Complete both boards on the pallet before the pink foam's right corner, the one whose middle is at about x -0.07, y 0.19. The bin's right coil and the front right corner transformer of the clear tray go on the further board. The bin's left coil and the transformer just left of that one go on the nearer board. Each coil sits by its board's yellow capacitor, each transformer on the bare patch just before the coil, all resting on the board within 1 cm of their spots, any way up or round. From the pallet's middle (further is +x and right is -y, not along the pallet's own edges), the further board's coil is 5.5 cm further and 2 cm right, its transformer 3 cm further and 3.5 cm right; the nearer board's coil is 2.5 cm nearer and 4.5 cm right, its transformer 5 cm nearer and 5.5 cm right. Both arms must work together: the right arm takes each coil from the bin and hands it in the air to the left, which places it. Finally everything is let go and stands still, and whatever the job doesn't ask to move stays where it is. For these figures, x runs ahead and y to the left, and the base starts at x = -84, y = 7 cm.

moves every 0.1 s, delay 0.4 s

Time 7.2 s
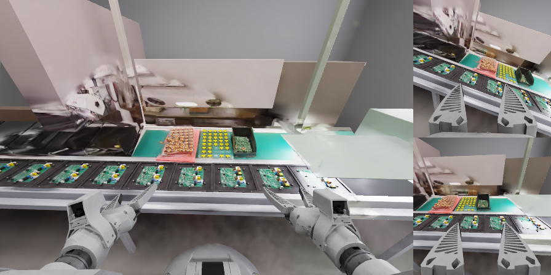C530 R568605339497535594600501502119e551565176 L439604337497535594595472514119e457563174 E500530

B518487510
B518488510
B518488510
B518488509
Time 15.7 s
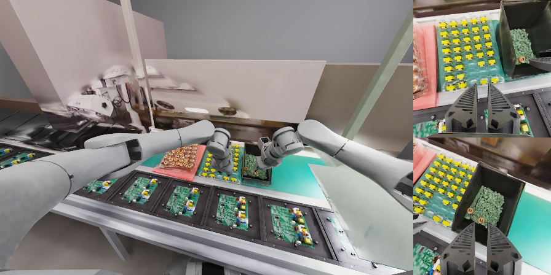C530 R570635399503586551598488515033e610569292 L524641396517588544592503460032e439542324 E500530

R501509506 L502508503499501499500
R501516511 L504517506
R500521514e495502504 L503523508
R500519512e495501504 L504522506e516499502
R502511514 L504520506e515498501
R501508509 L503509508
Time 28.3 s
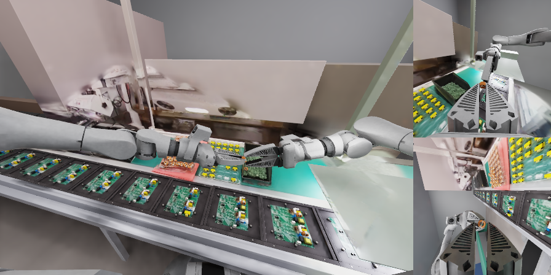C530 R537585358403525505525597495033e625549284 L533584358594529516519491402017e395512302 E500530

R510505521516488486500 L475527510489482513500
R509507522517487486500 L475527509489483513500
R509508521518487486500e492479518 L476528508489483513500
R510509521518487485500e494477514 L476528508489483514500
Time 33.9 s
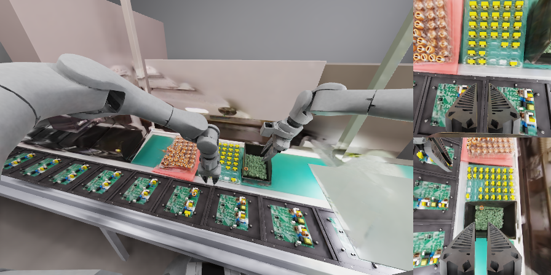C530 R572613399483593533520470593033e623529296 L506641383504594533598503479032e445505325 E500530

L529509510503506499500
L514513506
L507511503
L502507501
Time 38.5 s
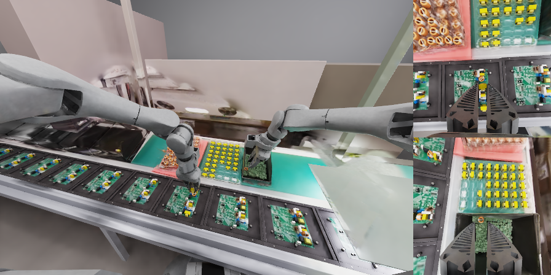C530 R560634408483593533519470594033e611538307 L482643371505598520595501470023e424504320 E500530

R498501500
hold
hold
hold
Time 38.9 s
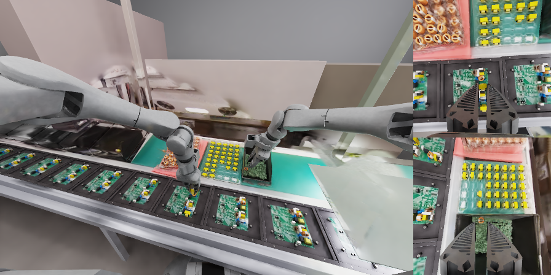C530 R559634409482593533519471594033e611538307 L482644370505598520595501469023e424505320 E500530

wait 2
R499505502 L501504500
R499510503 L500509500
R498518505 L500516500
R498523507 L500521500
R497522506 L500520499
R497518505 L500516499
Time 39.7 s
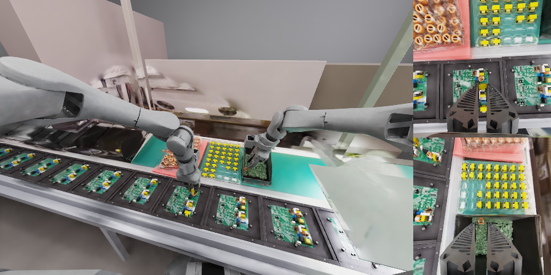C530 R559635409482593533520471594033e611539308 L482645371505598520595501470023e424506321 E500530

R498512503 L500510500
R499507502 L500507500
R500503502501500499477 L500503500500500500514
R500501501501499499477 L500501500500500500507
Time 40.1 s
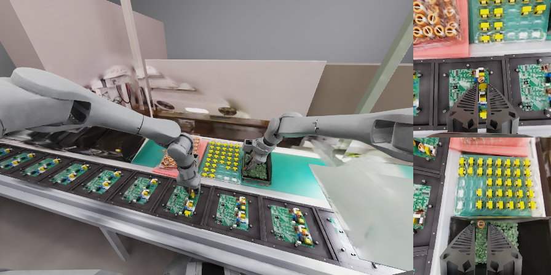C530 R558643412482593533520471594033e607543310 L482652371505598520595501470023e425510322 E500530

R500501499500499499492
R501501499500500500494
R501501499500500500494
R500501499500500500494
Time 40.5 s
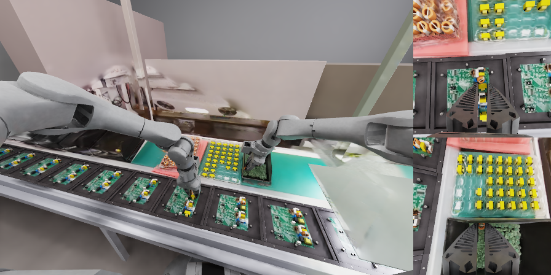C530 R557645413482593533520470593018e606544310 L482654371505598520595501470028e426511322 E500530

R502494497500500500504 L500494500
R503488495 L500489500
R506475492499500500490 L503476499501502499507
R508466489499501501504 L507466497502504497507
R506465485495505504500 L514460496505508492500
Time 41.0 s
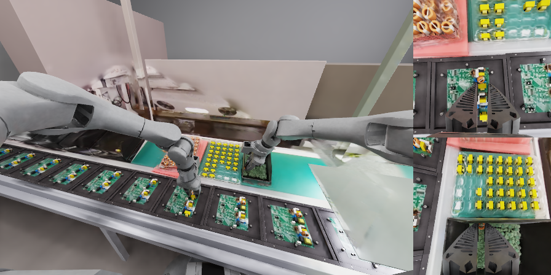C530 R557645412482592533520470593017e607544310 L482654371505598520595501470030e425511322 E500530

R503468482491508508500e507492495 L518458495509512488500
R497470483488511511500e503496499 L520457493510514486500
R496480477485513513500 L521458492510514485500
R495482477484513514500 L520459491510514485500e454504465
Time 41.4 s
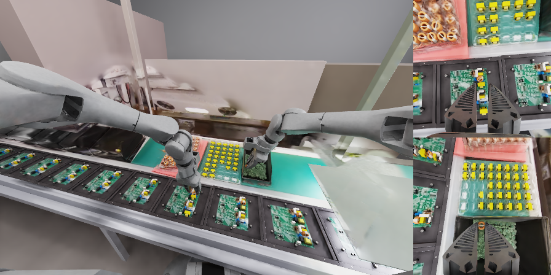C530 R557636407480593531521473594017e610540308 L484645370509597523594499465035e421506319 E500530

R494480478485513514500 L519460490510514485500e457509463
R494478480485513514500 L518463489510514485500
R494478480485513514500 L519462489510514485500
R494478481485513514500 L520459491510514485500
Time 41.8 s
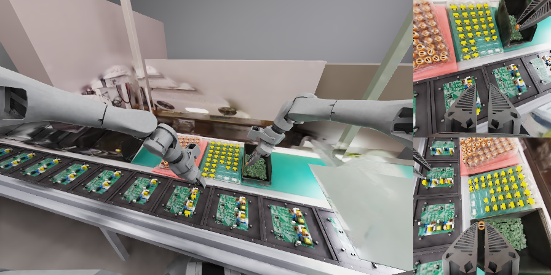C530 R554624398465592515539500592017e611537308 L494626367537587533581487443035e403503307 E500530

R494478479484512514500 L520459491510514485500
R494480478484513514500 L520460492511514485500
R493480478484513514500 L520461491511514485500
R494481477484513514500 L520462490510514485500
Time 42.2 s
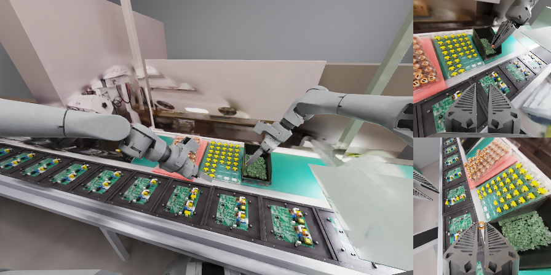C530 R550616390450586504551525582017e611537308 L501613364559573534565482426035e391506295 E500530

R493480478484513514500 L520462491510514485500
R494481477484512514500 L520465493509513486500
R494481477484512514500 L520466494509513486500
R494481477483513514500 L520478497507509490500
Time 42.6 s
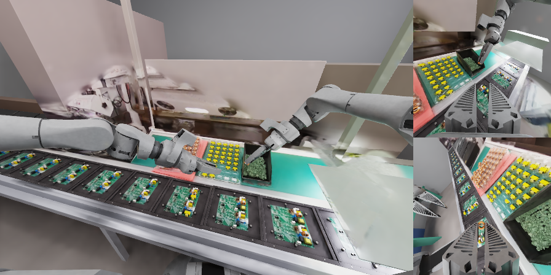C530 R546607382433574496555553564017e612537307 L511596360579553529543484411035e385510287 E500530

R495483477483513513500 L521490500504506495500
R495484476484512513500e517503477 L517497500502503498500
R495484476484512514500e518501473 L512500500e505504508
R496482479485512513500 L505500501
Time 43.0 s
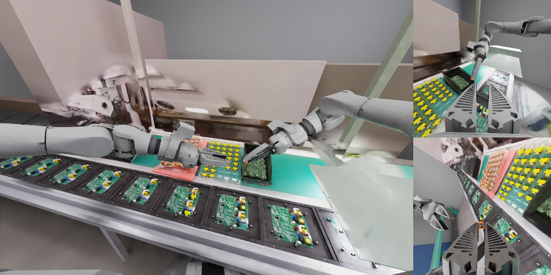C530 R542597373418556495550577540017e616539302 L519583356592533518523490403035e386513289 E500530

R496482480485511512500 L502502499
R499492482488508508500
R501497487492505505500
R501499493496503503500
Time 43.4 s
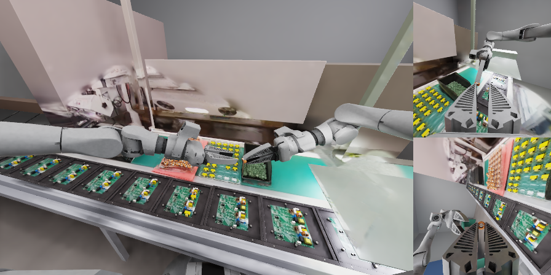C530 R537587364406534501534594510017e623542292 L524581357594530516519492402035e388514293 E500530

R501502497
R501502498
R501502498
R501502499
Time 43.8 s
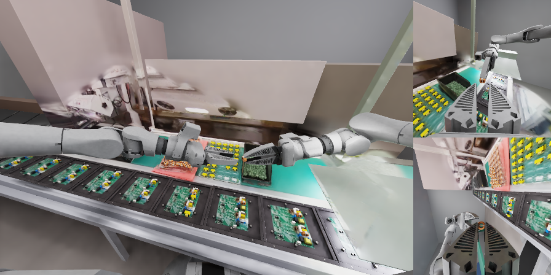C530 R536584359403526505526597497017e627542285 L524582357594530516519492402035e388514294 E500530

R501502499
hold
hold
hold
hold
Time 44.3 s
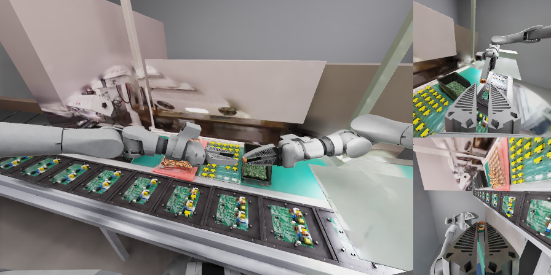C530 R536585358403525505525597496017e627542284 L525581357594530516519492402035e388514294 E500530

L504501501
L508502501
L513504502
L517504504
L516503503
L514503502
L509502503
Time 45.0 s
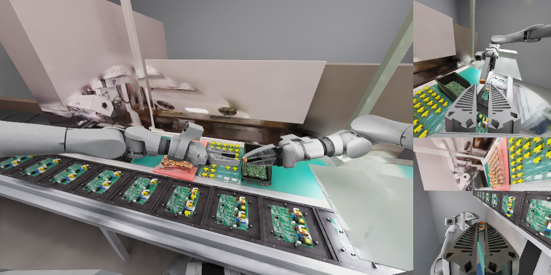C530 R536585358403525505525597496017e627542284 L527582356594530516519493402035e390514295 E500530

L506500503
L502499503499499499475
L501498502500499499475
L500498502500500499490
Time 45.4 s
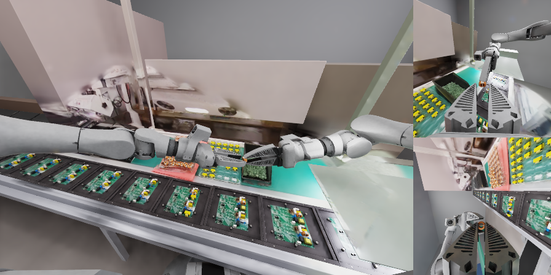C530 R536585358403525505525597496017e627542284 L533584357594530516519493402035e393515300 E500530

L500498501500500499493
L500498501500500500493
L500498501500500500493
L500498501
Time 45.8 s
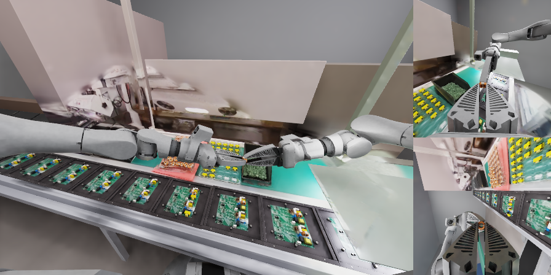C530 R536585358403525505525597496017e627542284 L534585357594530516519493402018e394515301 E500530

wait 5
R500500500500499499517
R500500500500499499517
R500500499500500500510
hold
hold
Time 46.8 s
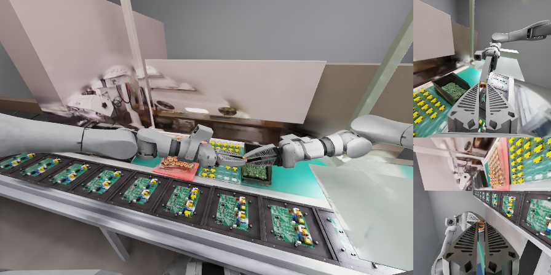C530 R536585358403525505525597496020e627542284 L534584358594530516519492402018e394515301 E500530

hold
R503498500 L494500499
R507497500 L489499499499499500490
R517495499 L480506499497495504490
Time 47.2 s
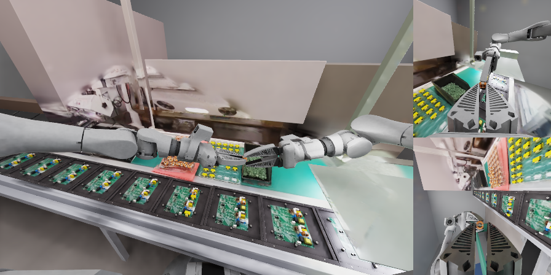C530 R537585358403526505525597496032e627542284 L534584358594530516519492402018e394515301 E500530

R524493499 L474514497494491507504
R526492499 L471521499491486510490
R526492499 L470528499489484513493
R520494499 L471530498489483514494
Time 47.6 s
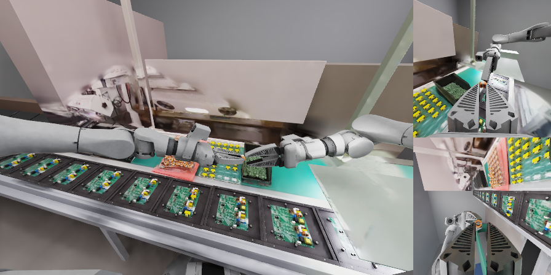C530 R539584358403525505525597495032e627542284 L531584358594531517520492402018e392515299 E500530

R513494500 L471530498490483514493
R506496500 L472531496489484514490
R503497500 L472532496489484514490
L472532496489484514504
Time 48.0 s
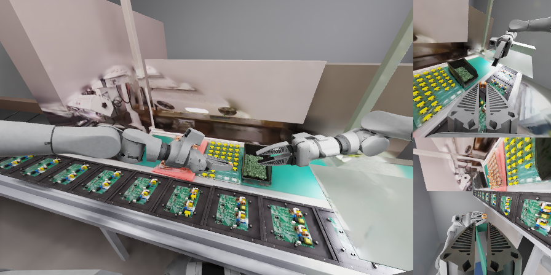C530 R549582358403525505525597495032e627541284 L518595358581550532545483412018e387511290 E500530

L473532495489484514500
Re501492501 L473532496489485514490
Re501491501 L473532495489485514490
R499491505503499500500 L472532498489484514504e519501524
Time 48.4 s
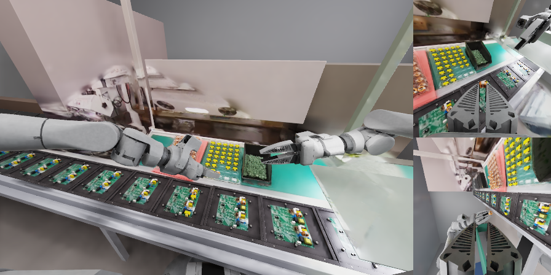C530 R551581358403525505525597496032e627540284 L507606358563567539566480428018e387508290 E500530

R498498501 L473531498489484514500e522502526
R500503499 L472535495489484513490
R501502499 L473533497489484513490
L473534497489484513504e536496529
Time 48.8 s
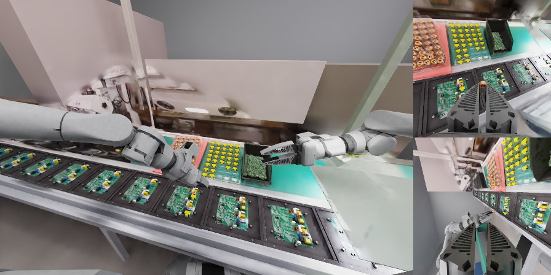C530 R551580358403525505525597496032e628538284 L494619358535585539587486452018e395506300 E500530

Re501491499 L474533498490485513500e540495528
Re501491499 L481527502493489511490
R499492505 L487526502495493508490
L493522497497496504504
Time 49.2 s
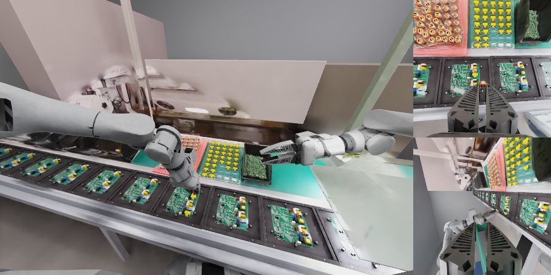C530 R551581357403525505525597496032e628538285 L484631356513594530596495474018e403506309 E500530

R500503498 L496517496e515495506
R500502498 L497510497499500501490e512491504
L501498504
L500499501501500500504
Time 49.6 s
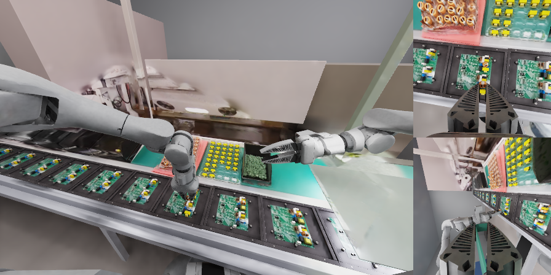C530 R551580358403526505526597497032e628536285 L477642357497598522599506488018e415506317 E500530

hold
L499500500500500500490
hold
L498500500500501500504
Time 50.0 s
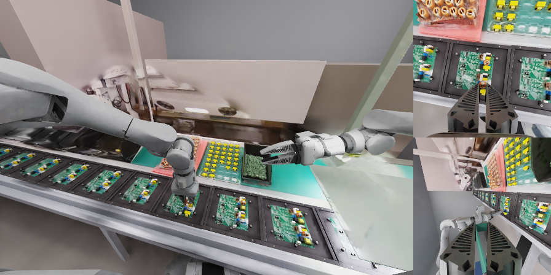C530 R551581358403526505526597496032e628536285 L477645356496598521599506489018e419505318 E500530

hold
L499500500500500500490
hold
L500501499500500500504
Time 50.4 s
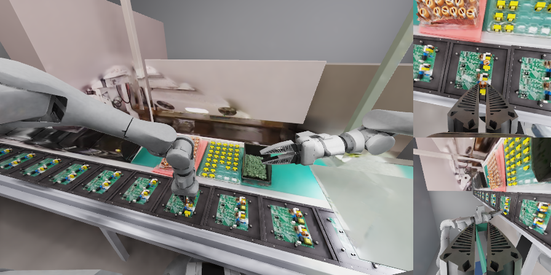C530 R551581358403526504525597496032e628535285 L477645356496598521599506489018e419505318 E500530

L500505499
L500509499500500500490
L501516498e516499507
L501522499500499501504e521500509
